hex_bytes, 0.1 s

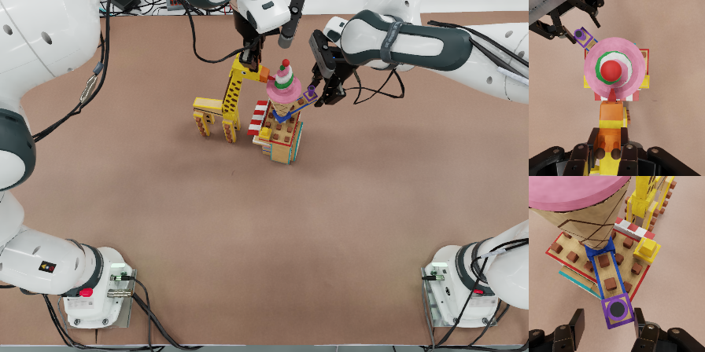R 134 813 548, -41 90 -12, -27 1 96, 57. L -31 639 525, -1 100 0, -27 0 -96, 26. Camera 1038, -1 94 35, 100 1 0

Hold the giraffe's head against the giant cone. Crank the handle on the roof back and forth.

8007AE8027AB810899600800800800800800800FFD
